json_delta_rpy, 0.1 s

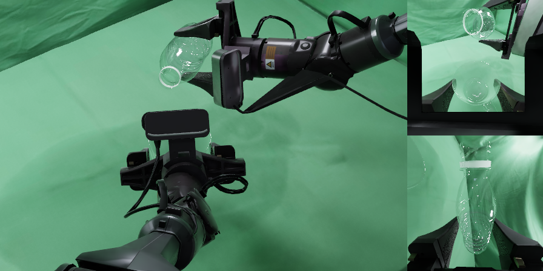R 423 -41 194, 81 53 -25, 36 -12 93, 60. L 305 49 134, 75 -42 -51, -48 -88 1, 88. Camera -192 350 810, 56 -38 -74, -56 -83 0

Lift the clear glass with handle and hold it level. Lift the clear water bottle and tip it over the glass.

{"right": {"position": {"x": -1.2, "y": 1.2, "z": 0.6}, "rotation": {"roll": -2.8, "pitch": -1.5, "yaw": 0.9}, "grip": 0.19}, "left": {"grip": 0.47}}
